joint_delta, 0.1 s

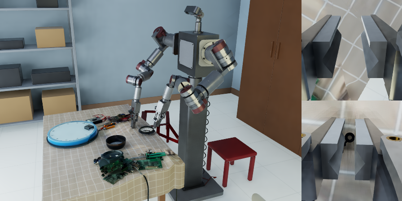R joints 137 -89 -125 -53 23 83 37, 375 -157 15, 17 2 -99, 11 -99 0, 9. L joints 33 64 0 -115 -41 72 -48, 302 153 147, 18 -28 -94, -87 -50 -1, 17. Camera 895 1676 916, -32 -88 -34, -94 34 0

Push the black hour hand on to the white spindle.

R501504504484502516500496 L500500500500500500500501
